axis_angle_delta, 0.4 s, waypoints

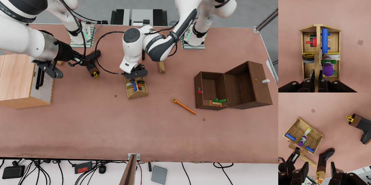R 490 -234 417, -33 32 -89, -60 -80 -6, 49. L 455 -4 197, 0 0 -100, 23 -97 0, 9. Camera 836 32 936, -32 -1 -95, -2 100 0

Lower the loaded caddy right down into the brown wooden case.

right position: 0.0 0.0 0.0; rotation: -0.14 -0.65 0.75 0.3; gripper: 5.0
left position: -0.1 0.2 6.6; rotation: 0.05 -0.15 -0.99 0.4; gripper: 0.0
